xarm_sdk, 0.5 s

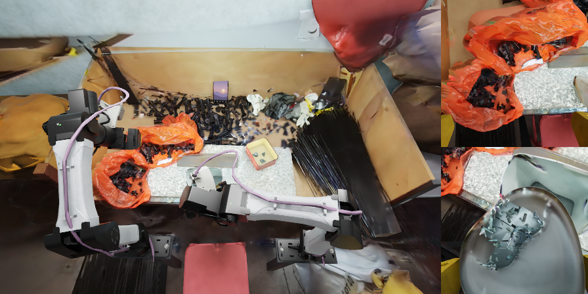R 128 67 213, 48 34 -81, 48 -88 -8, 92. L 271 335 315, 45 -2 -89, -2 -100 1, 94. Camera -126 -3 936, 52 2 -85, 3 -100 -1
right.set_servo_cartesian([127.6, 67.4, 213.0, -174.2, -35.5, 25.1])
right.set_gripper_position(828)
left.set_servo_cartesian([270.7, 334.8, 314.9, 179.5, -26.8, -1.0])
left.set_gripper_position(850)

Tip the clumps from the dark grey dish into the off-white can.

right.set_servo_cartesian([138.4, 75.3, 201.8, -162.6, -17.7, 15.2])
right.set_gripper_position(710)
left.set_servo_cartesian([270.7, 334.7, 315.1, 179.5, -26.8, -1.0])
